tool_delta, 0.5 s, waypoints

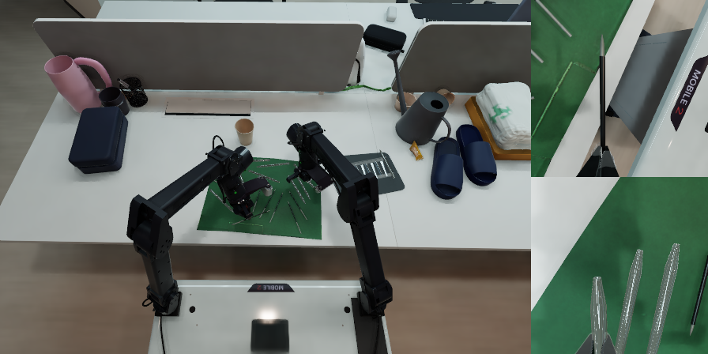R 150 906 505, 13 99 -8, -83 6 -55, 8. L -56 840 339, 31 89 -33, 38 -43 -82, 2. Camera 958, 0 87 49, 100 0 0

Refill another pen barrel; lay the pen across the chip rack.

R551537458541484447492 L500500500500500500498
